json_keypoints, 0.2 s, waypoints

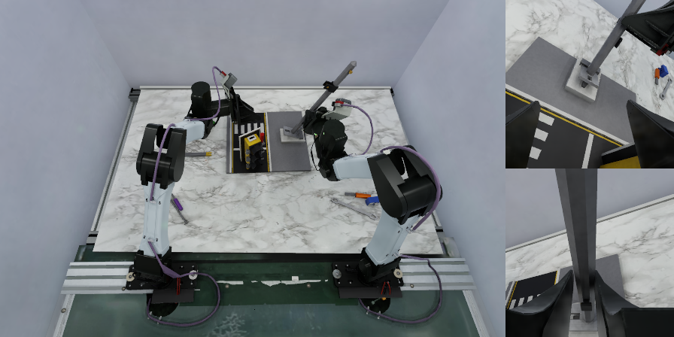R 500 -166 150, 100 2 -2, 1 -92 -39, 18. L 521 27 130, 26 -97 -4, -84 -24 49, 85. Camera -108 40 840, 49 -1 -87, -1 -100 0
{"right": {"points": [379.7, -168.4, 152.3, 499.4, -148.6, 157.7, 499.8, -183.7, 143.0]}, "left": {"points": [490.0, 143.0, 135.5, 476.8, 14.3, 156.3, 564.6, 39.8, 104.5]}}

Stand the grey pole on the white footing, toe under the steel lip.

{"right": {"points": [379.3, -165.1, 152.6, 499.2, -153.5, 153.4, 499.4, -172.4, 146.9]}, "left": {"points": [490.0, 143.0, 135.5, 476.4, 14.2, 156.5, 564.9, 39.9, 104.1]}}
